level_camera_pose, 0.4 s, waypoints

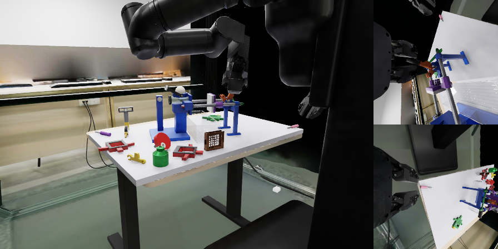R 544 252 1084, -55 83 -8, -34 -13 93, 27. L 202 114 1035, 11 57 81, -98 -7 18, 26. Camera 313, 0 26 96, 100 0 0
R636563521445583492466487593027 L551528509511557581402493518026

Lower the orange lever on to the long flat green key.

R636563521445583492466487593029 L556532510510557582407476528027
